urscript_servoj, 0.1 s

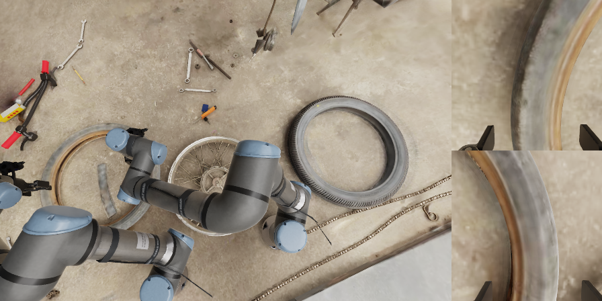R joints -37 -122 -85 -63 89 55, 520 194 84, 2 0 -100, -5 -100 0, 88. L joints -41 -123 -81 -66 91 52, 550 692 86, -1 0 -100, -6 -100 0, 87. Camera 163 -61 1051, 27 -10 -96, -35 -94 0
servoj([-0.6534, -2.1225, -1.4788, -1.1038, 1.5586, 0.9661]) # right
rq_move(0) # right
servoj([-0.7204, -2.1518, -1.4218, -1.1465, 1.5869, 0.9048]) # left
rq_move(2) # left

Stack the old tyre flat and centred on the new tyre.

servoj([-0.6535, -2.1425, -1.4969, -1.0671, 1.5595, 0.9661]) # right
servoj([-0.7194, -2.1724, -1.4430, -1.1078, 1.5870, 0.9060]) # left
rq_move(0) # left
